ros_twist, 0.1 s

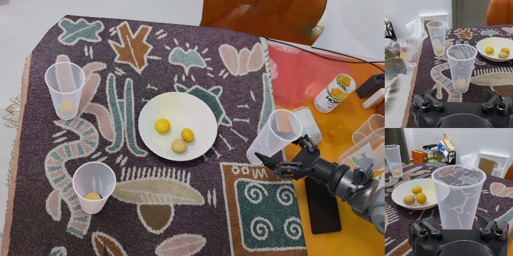R 515 -225 83, 68 56 -47, 63 -77 0, 88. L 299 208 126, 83 -14 -54, -17 -99 -1, 89. Camera 153 212 865, 44 -28 -85, -12 -96 25

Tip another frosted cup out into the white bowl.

right_twist: {linear: {x: -0.088, y: -0.085, z: 0.073}, angular: {x: 0.00, y: 0.00, z: 0.00}}
right_gripper: {position: 0.089}
left_twist: {linear: {x: 0.100, y: -0.002, z: -0.060}, angular: {x: -0.16, y: -0.55, z: -0.24}}
left_gripper: {position: 0.089}
